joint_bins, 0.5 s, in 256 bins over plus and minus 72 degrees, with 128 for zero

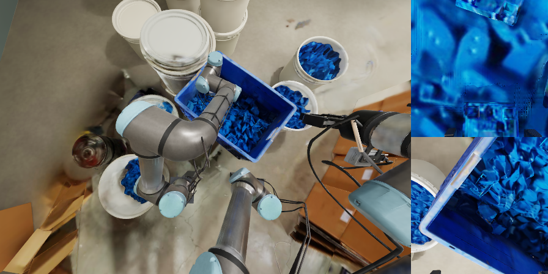R joints 45 -126 110 -95 -70 -40, 379 -289 927, 47 1 -88, 1 100 2, 87. L joints 65 -48 82 -119 -92 -21, 671 45 498, -10 1 -100, 7 100 1, 63. Camera 248 74 1308, 13 1 -99, 2 -100 -1

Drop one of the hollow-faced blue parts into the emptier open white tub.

128 128 128 128 128 128 253 128 128 128 128 128 128 101
